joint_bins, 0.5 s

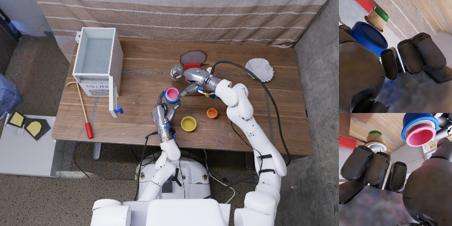R joints -23 -36 -27 -120 -22 -17 55, 551 2 303, -9 49 -87, -98 -18 0, 83, tips -61 -117 234, -63 -215 234, -22 -142 136, 2 -144 130, 17 -149 127. L joints 71 -3 28 -102 35 5 50, 542 30 210, 81 -57 -16, 58 82 -1, 64, tips -79 133 216, -81 211 217, -40 149 120, -16 154 117, 1 158 112. Camera 50 49 1221, 38 0 -93, 2 -100 1

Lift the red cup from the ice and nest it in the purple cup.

121 132 120 121 117 121 121 228 128 128 128 128 128 128 128 128 128 128 128 128 128 128 128 128 128 128 127 128 128 128 127 128 128 128 128 128 128 128 128 128 128 128 128 128 128 128
